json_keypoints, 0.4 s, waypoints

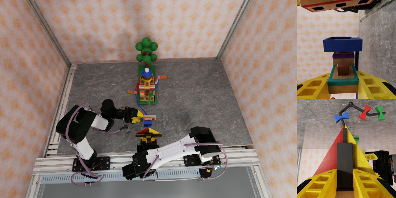R 73 -12 156, 81 -5 -59, 5 100 -2, 20. L 204 24 147, -18 -98 -1, 1 1 -100, 31. Camera -175 4 956, 52 -3 -85, -5 -100 0
{"right": {"points": [-24.3, -5.5, 226.2, 71.7, -31.8, 156.1, 73.6, 8.6, 155.3]}, "left": {"points": [225.6, 141.9, 148.7, 204.1, 24.1, 121.9, 203.8, 23.6, 173.0]}}

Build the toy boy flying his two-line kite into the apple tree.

{"right": {"points": [-24.4, -5.6, 226.4, 72.1, -21.6, 156.0, 73.0, -1.6, 155.6]}, "left": {"points": [225.3, 142.3, 152.1, 204.6, 24.2, 141.4, 204.3, 24.1, 161.4]}}
